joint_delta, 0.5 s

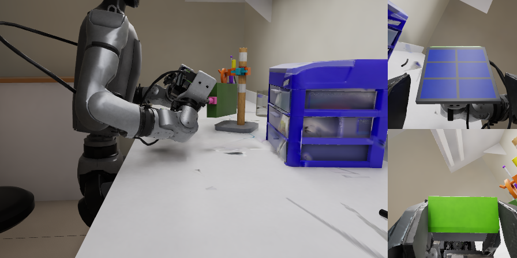R joints -2 -30 26 -9 74 -6 63, 197 -34 180, 27 76 59, 88 6 -48, 54. L joints 6 33 -7 -28 -60 18 -52, 185 22 165, 26 -90 35, -87 -6 49, 74. Camera 85 -795 208, 14 97 -21, 99 -14 0

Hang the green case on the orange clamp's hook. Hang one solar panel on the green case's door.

R500500500500500500500459 L473481474485508515542501
